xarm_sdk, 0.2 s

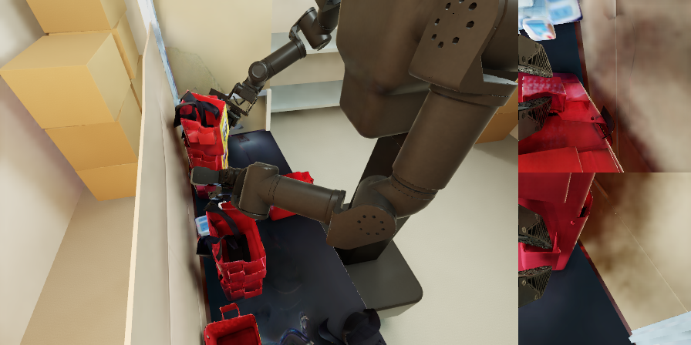R 395 -311 112, 60 32 -73, -19 -83 -52, 23. L 420 -92 104, 43 -54 -72, -19 -84 51, 25. Camera 357 505 784, -13 -68 -72, -98 18 0
right.set_servo_cartesian([394.5, -310.7, 111.6, -144.2, -26.1, -30.3])
right.set_gripper_position(204)
left.set_servo_cartesian([420.4, -92.4, 104.5, 144.5, -27.5, 5.2])
left.set_gripper_position(222)

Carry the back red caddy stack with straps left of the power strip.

right.set_servo_cartesian([396.3, -308.7, 110.5, -144.3, -26.1, -30.3])
right.set_gripper_position(0)
left.set_servo_cartesian([422.7, -95.7, 104.7, 144.5, -28.1, 5.1])
left.set_gripper_position(0)
